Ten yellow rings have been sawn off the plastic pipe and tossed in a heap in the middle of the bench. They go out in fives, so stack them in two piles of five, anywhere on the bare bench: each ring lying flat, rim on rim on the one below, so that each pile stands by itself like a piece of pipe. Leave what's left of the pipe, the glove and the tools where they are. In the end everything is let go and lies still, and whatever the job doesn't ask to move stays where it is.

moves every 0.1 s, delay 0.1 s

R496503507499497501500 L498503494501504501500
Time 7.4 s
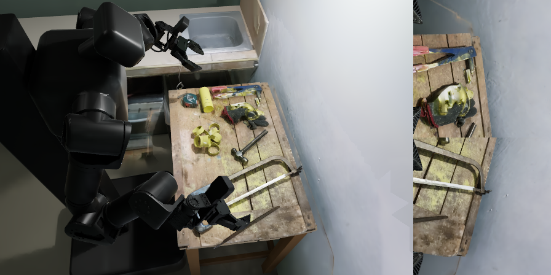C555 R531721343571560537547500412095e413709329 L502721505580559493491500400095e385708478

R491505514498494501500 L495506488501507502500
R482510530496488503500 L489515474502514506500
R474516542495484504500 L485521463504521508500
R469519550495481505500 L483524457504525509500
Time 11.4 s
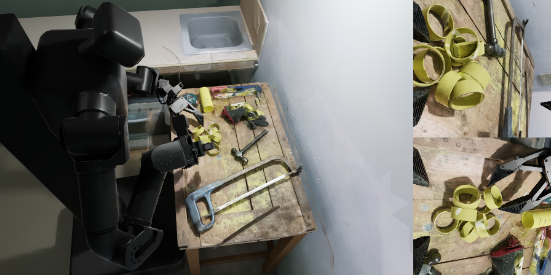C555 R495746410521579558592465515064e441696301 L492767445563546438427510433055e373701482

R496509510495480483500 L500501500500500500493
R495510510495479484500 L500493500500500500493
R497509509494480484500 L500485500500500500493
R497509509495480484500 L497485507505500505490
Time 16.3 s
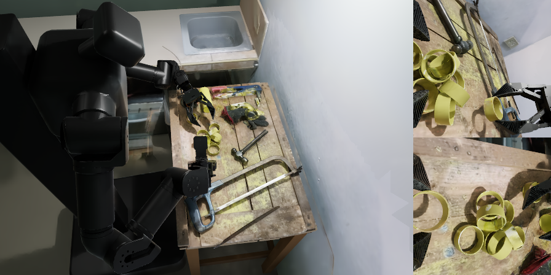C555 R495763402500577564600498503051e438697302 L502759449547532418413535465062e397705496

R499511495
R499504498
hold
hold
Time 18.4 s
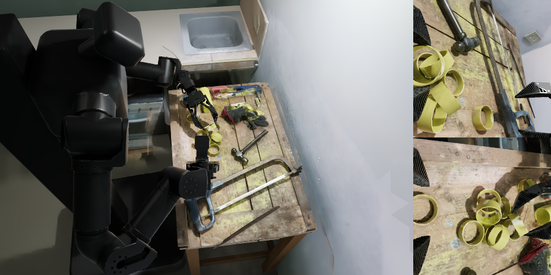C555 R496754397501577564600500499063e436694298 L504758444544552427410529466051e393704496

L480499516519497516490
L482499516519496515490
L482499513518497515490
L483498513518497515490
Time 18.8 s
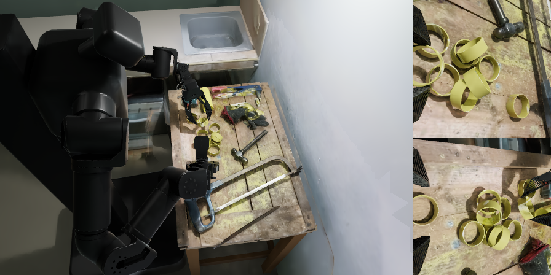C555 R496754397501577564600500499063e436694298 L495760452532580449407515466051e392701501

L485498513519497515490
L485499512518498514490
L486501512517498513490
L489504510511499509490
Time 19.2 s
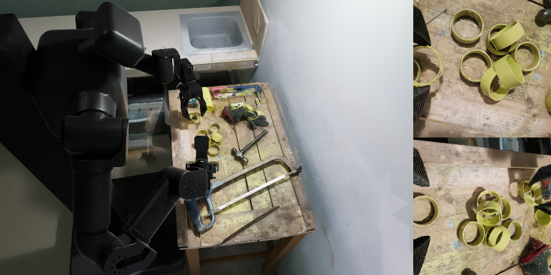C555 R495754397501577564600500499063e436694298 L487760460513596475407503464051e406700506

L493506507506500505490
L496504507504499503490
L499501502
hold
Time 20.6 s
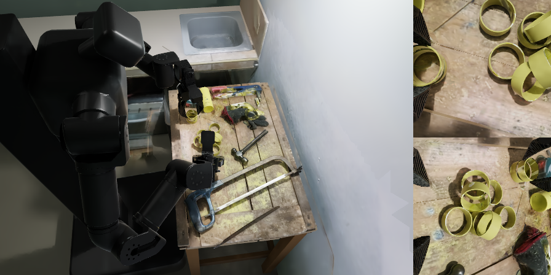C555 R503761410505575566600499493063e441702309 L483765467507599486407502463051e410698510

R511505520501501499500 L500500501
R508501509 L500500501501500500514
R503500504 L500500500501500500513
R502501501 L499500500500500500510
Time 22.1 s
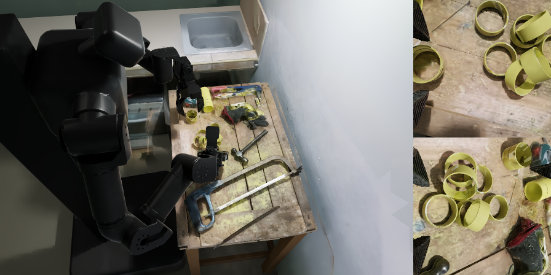C555 R507763417507575566600498492063e444705316 L483760466510597479407501464063e406695512

L497488509478498492500
L495491512478497493500
L496493514480497493500
L496496512486497496500
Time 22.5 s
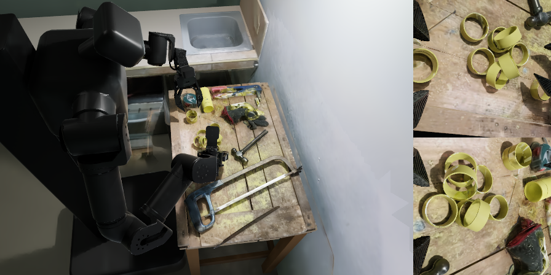C555 R507763417507575566600498492063e444705316 L483754466520583449406501465063e387692510

L497499510492497498500
L499500503496499499500
L499501502
hold
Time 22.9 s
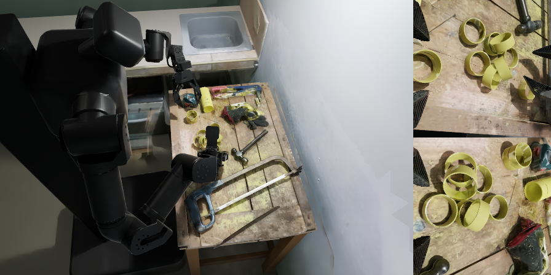C555 R507763417507575566600498492063e444705316 L482753469524577441407500462063e382692507

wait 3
L507502496502501500500
L514504493505503501500
L531507484510507503500
L544509477514510504500
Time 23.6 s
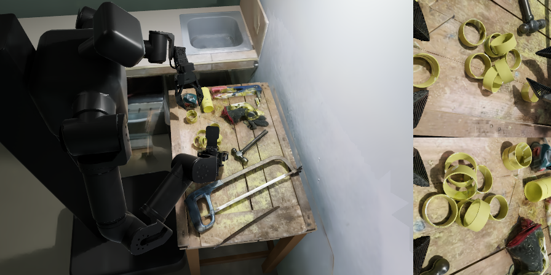C555 R507763417507575566600498492063e444705316 L486756467521581445406500465063e389693508

L552508473515512503500
L553507473516512503500
L541504479511509502500
L528501484507506501500
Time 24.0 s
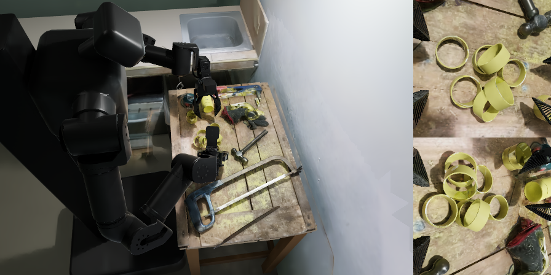C555 R507763417507575566600498492063e444705316 L503760458508592461402500479063e418698509

L513501496504502500500
L505499497
hold
hold
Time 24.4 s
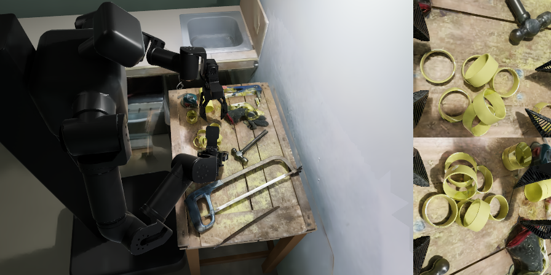C555 R507763417507575566600498492063e445705315 L508760455507593465402500482063e427699506

R499499501500496499500 L501506499
R498498502501493498500 L502512497501500501500
R498498502500485497500 L501520492
R497497504500478495500 L502525490
R501496504500476493500 L500521492
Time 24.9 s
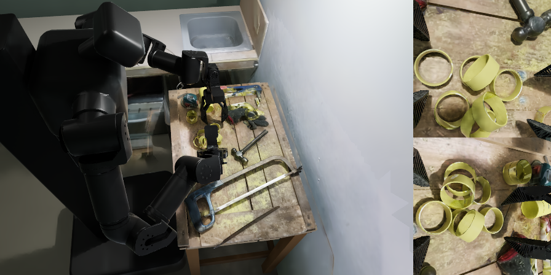C555 R505762419498573568599494509063e449704314 L510766453506594465402500482063e428700504

R500496503499475493500 L498515494
R500496504500474493500 L500507497500500500481
R501495505500474493500 L499503499500500500481
R502496504500475493500 L499501500500500500485
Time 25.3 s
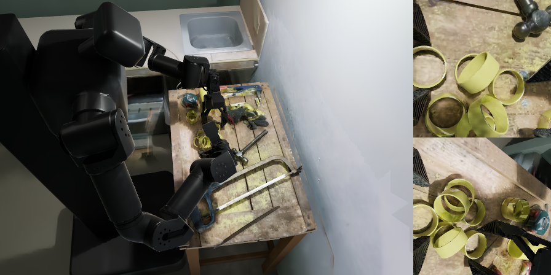C555 R503760421479574564587485546063e461700315 L510771452506594465402500482054e428702502

R502494507501475492500 L499501500500500500494
R502495507500474492500 L499495500500500500494
R500494507500474493500 L499489499500500500494
R501493508500476493500 L493481504500498500504
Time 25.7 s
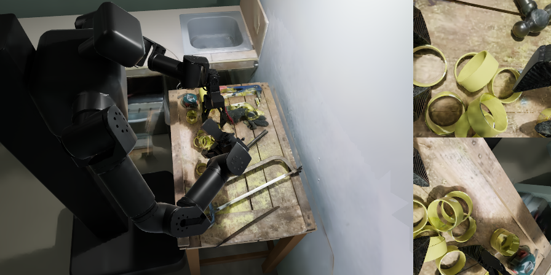C555 R502759424464576553561476576063e473697322 L509770451506594465402499482050e427701503

R501494507500477493500 L487476508501496500500
R502495506501483495500 L470478514501492500500
R503497505500489497500 L458479517500490499500
R501499502500495499500 L454484519500490500500
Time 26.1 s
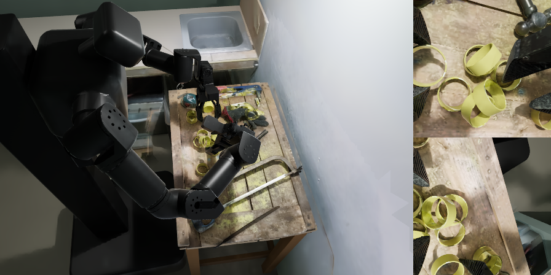C555 R502757426456579542535472589063e481694331 L501761455509594466403500474050e420699507

R500498502 L457486517500490500500
L469495511500494500500
L479502507
L490503504
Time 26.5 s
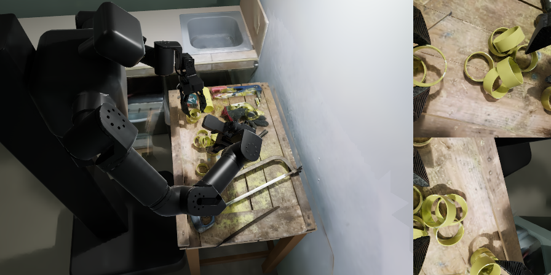C555 R502756427455580541532471590063e483693333 L487757462513594468407500464050e405695512

L497501502
hold
hold
R497505503 L497501507501499502500
R495509506 L494502514501499504500
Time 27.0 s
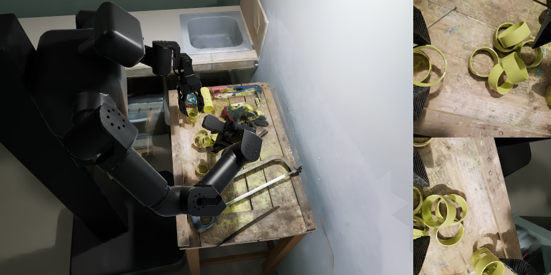C555 R502757427456580541532471590063e483694333 L485758463512594468407500463050e403694513

R489517509 L495505515501499504500
R486521511 L497507512501500503500
R487518508 L497506505
R491512506 L499505502
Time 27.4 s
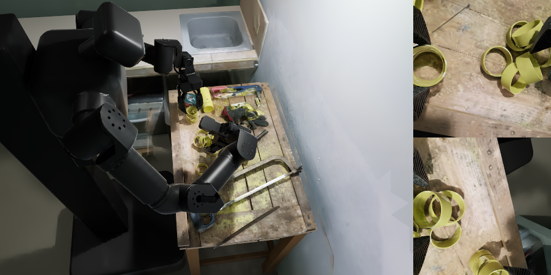C555 R499763430456580541532471590063e481695336 L483759467508595469407496463050e403693514

R496507503500500500480 L500503500
R497503501500500500480
R498501500500500500485
R499501500500500500494
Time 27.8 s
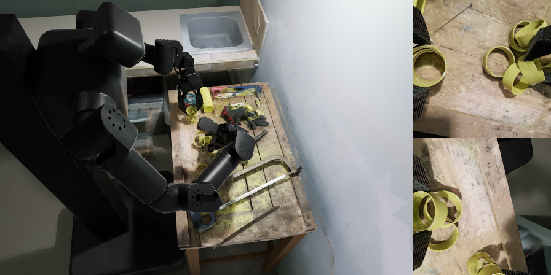C555 R497765431456580541532471590050e481696337 L483760468508595469407496463050e403693514

R500501500500500500494
R500501500500500500494
R500501499500500500504 L500500500500500500514
L500500500500500500514
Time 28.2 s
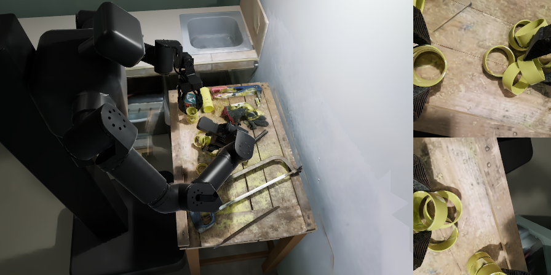C555 R497765431456579542532471590050e481696337 L483760467508595469407495463051e403693514

R499493500 L500499500500500500511
R500486500
R504484497499507501500 L500492500
R508487492498514502500 L500484500
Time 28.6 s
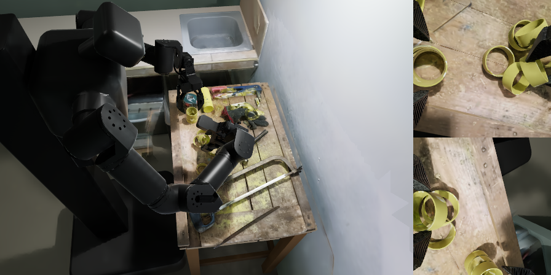C555 R497762431456580542534472590050e480696335 L483760467507595469407495463063e403693514

R509494485497520504500 L503479490501500495500
R512500482496524505500 L506477480501500491500
R512503481495525505500 L505493458500502485500
R512502482495525504500 L508508445501503480500
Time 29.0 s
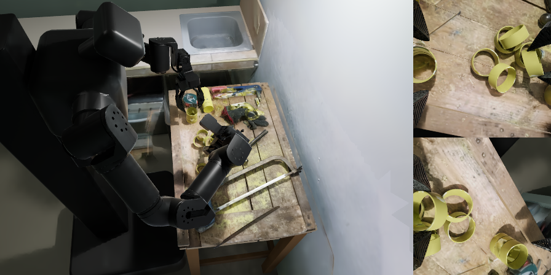C555 R503760425466580549562479576050e474697325 L486752462518594471408506462063e402694513

R512502482496525504500 L498516437499504483500
R512502481496525504500 L499516440499504483500
R512503481495525505500 L497513457500502489500
R512502483496525505500e478509496 L493511471499502495500
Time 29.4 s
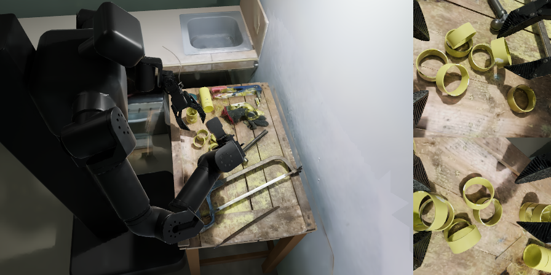C555 R509762417481583553587489547050e466699318 L489757441543585471412533466063e395700503

R512501483496525504500e479510500 L498505487500501497500
R511501485496526504500 L496504496
R512504485497523504500 L498501500
R512506485498520504500
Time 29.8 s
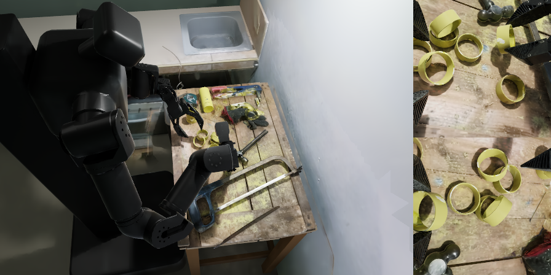C555 R515763409497586551599497512050e459702318 L488758435546584470413536467063e393702500

R508511490499511502500
R503513499
R500513504500500501509
R500509508
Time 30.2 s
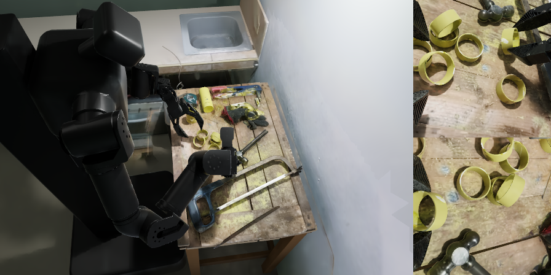C555 R518768406501586550600499499050e456704320 L488758435546584471413536467063e393702500

R499511508
R500510508
R500506505
R500501503
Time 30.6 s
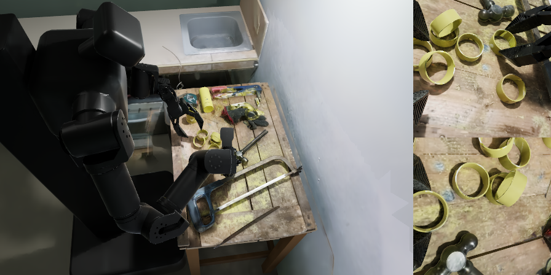C555 R518772408501587550600500498051e456705322 L488759435546584471413536467063e393702500

R500500501500500500490
hold
R500500501500500500504
hold
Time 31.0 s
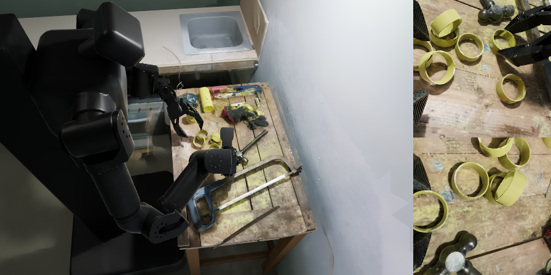C555 R518772409501587550600500498050e456706323 L488759435546584471413536467063e393702500

hold
R500492500
R500484500
R487478498
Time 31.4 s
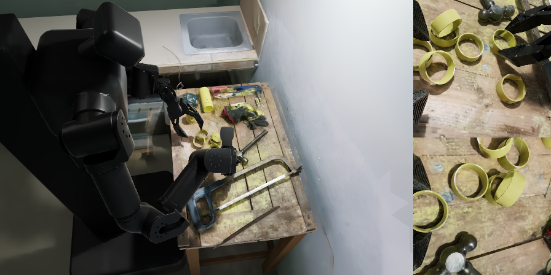C555 R518770409501587550600500498050e456705322 L488759435546584471413536467063e393702500

R472477494
R454482490
R446486488
R456496491
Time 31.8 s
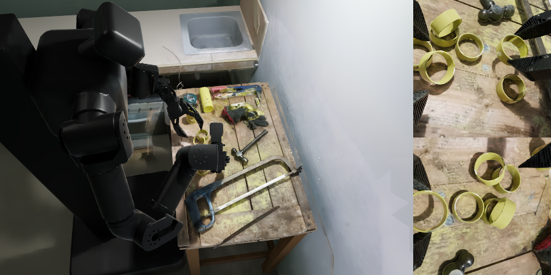C555 R506762406502587550600499498050e451704317 L488759435546584471413536467063e393702500

R470504494
R486504496
R495501498
hold
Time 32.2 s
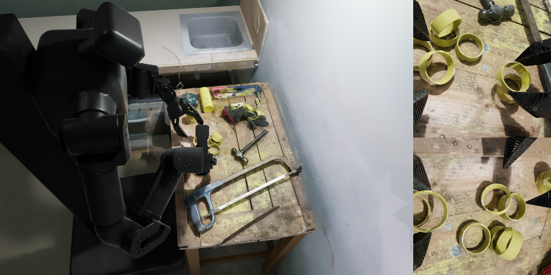C555 R496763404501587550600500498050e443704312 L488759435546584471413536467063e393702500

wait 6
R499501494 L503506499500500499500
R499503488501500501500 L505512498
R499507487 L508519495
R500509489 L512522493500500499500
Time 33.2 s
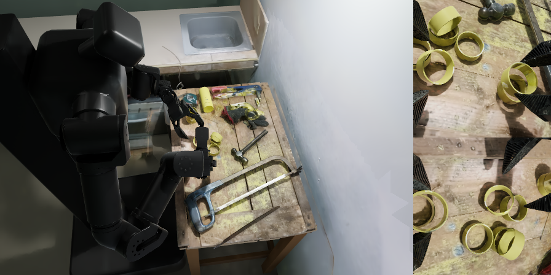C555 R496763402501586551600500499050e441703310 L489762435546584471413537467063e393703499

R498508494 L512517494
R499507497 L508512496
R499505499 L505505497500500500480
R500502499 L502502498499500500480
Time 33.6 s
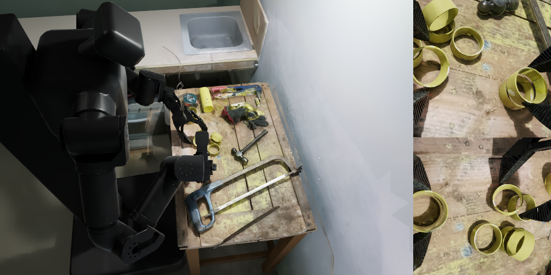C555 R495765399501586551600500498050e439702309 L493768433547583471413537467061e394705496

L501500498499500500485
L501500500500500500494
L500500500500500500494
L501500500500500499494
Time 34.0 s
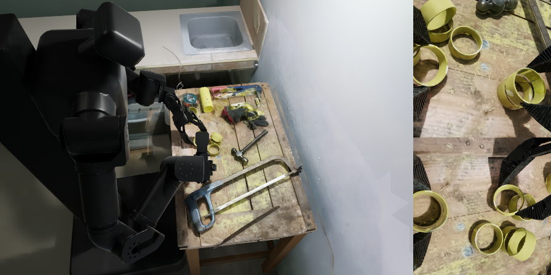C555 R495765399501586551600500498050e439702309 L493768433547583470413537467050e395705495

R500501500500500501514 L501500500500500499504
R500500500500500501514
R501500500500500500511
hold
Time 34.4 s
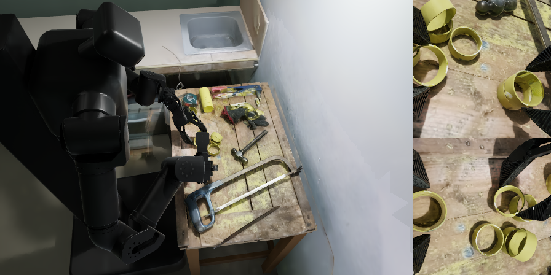C555 R495766399500586551600501498061e440702309 L493768432547583470413538467050e395705495

hold
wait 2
L500494500
R500499500 L500488500
R500491500 L500476502496500501500
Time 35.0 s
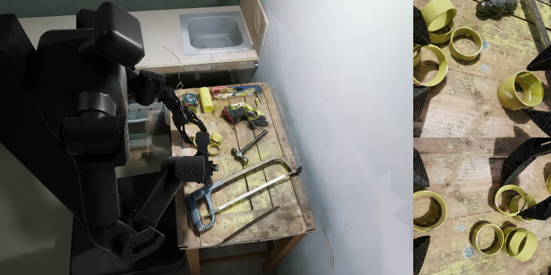C555 R495766399500586551600501498063e440702309 L493767433547583470413537467050e394704496

R500483500 L499468504493500502500
R508477513504503498500 L496471527487498503500
R515476524508507497500 L490479542480497505500
R522491538512512497500 L490483562482495506500
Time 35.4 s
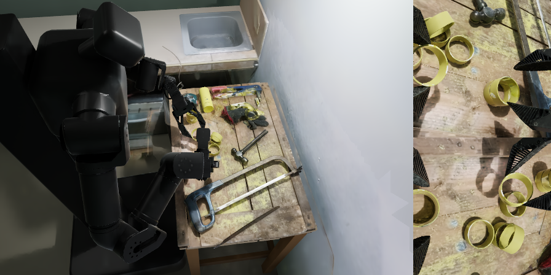C555 R498759402503584553600500495063e440703311 L490756436542579455411526462050e390699501

R526507546514515496500 L488487563482495507500
R513518533510510500500 L489491559484495506500
R502519517504504502500 L490494555486495505500
R501512505 L493499537491496503500
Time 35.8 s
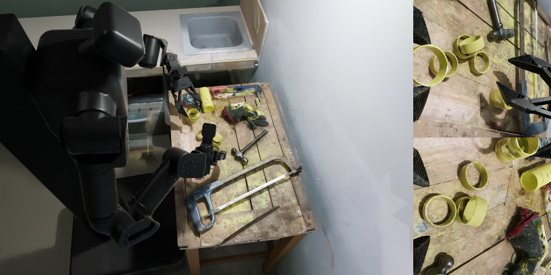C555 R506761416516575564598497479063e434709322 L485750457537567436412505454050e378690506

R498504502 L497506524497497502500
L497504508
L500501503
hold
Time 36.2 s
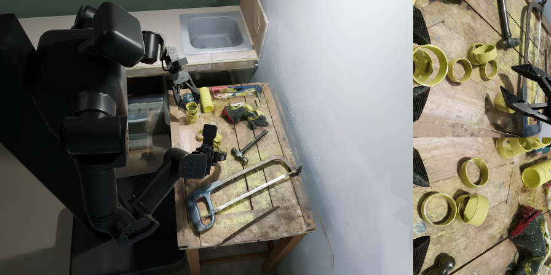C555 R507763417516575564598498478063e434710324 L484751466538564433413500451050e376689506

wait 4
R501504504 L500501500501500501500
R502509509499500501500 L499504501503500502500
R503515514 L499506500503501502500
R505517518 L499507500
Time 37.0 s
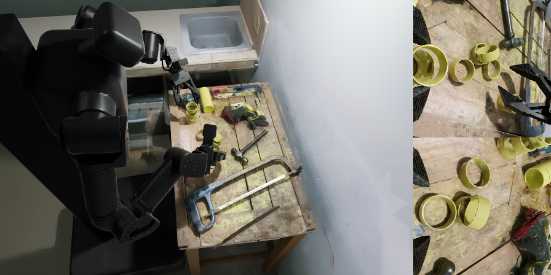C555 R506766419515576563598498479063e434710326 L484752466536566435413500451050e376689506

R504515514 L499507501
R503510510 L499507501
R503504505500500500481 L500504500
R501500503500500500481e506499498
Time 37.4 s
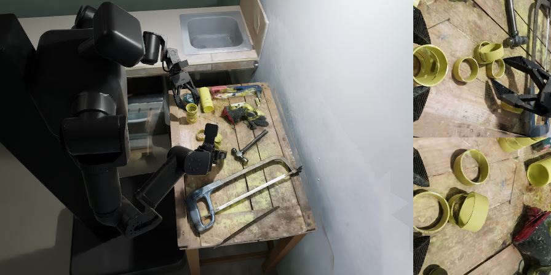C555 R508772424515576563598498479061e436712330 L483754466536567435413499451050e377689506

R502499501500500500485e505499497
R502499499500499500494
R501499499500500500494
R501500499500500500493
